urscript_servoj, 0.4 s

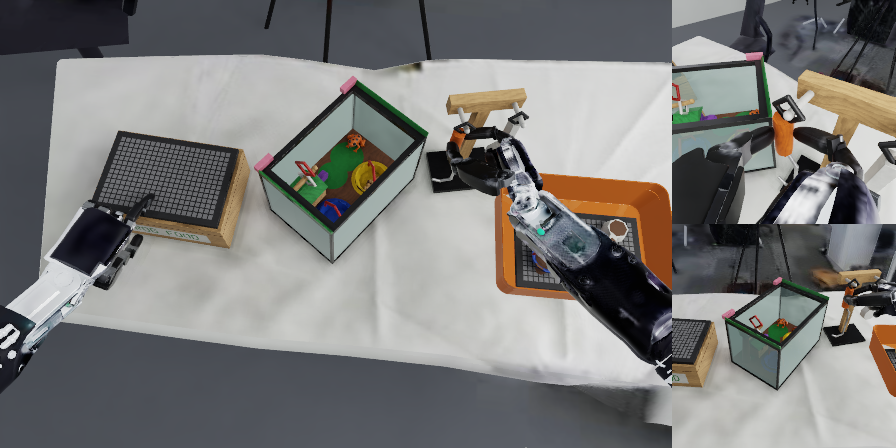R joints -60 -48 64 -76 -61 23 -23, 525 -139 161, 64 65 -40, 71 -70 -1, 15, tips 20 5 147, 12 46 144, 0 30 93, -13 21 91, -33 33 92. L joints -10 69 -31 -100 -42 18 7, 391 299 71, 65 -41 -64, 54 -34 77, 71, tips 19 -11 149, 29 78 138, 28 31 78, 40 30 74, 52 31 72. Camera 143 -19 770, 37 5 -93, 12 -99 0
servoj([-1.0494, -0.8336, 1.1199, -1.3280, -1.0671, 0.4021, -0.3960]) # right
rq_move(215) # right
set_thumb([0.020, 0.005, 0.147]) # right
set_index([0.012, 0.046, 0.144]) # right
set_middle([0.000, 0.030, 0.093]) # right
set_ring([-0.013, 0.021, 0.091]) # right
set_little([-0.033, 0.033, 0.092]) # right
servoj([-0.1715, 1.1968, -0.5347, -1.7480, -0.7300, 0.3150, 0.1224]) # left
rq_move(62) # left
set_thumb([0.019, -0.011, 0.149]) # left
set_index([0.029, 0.078, 0.138]) # left
set_middle([0.028, 0.031, 0.078]) # left
set_ring([0.040, 0.030, 0.074]) # left
set_little([0.052, 0.031, 0.072]) # left

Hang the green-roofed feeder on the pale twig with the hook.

servoj([-1.0569, -0.8108, 1.1245, -1.2925, -1.0599, 0.3941, -0.3871]) # right
rq_move(255) # right
set_thumb([0.020, 0.004, 0.147]) # right
rq_move(49) # left
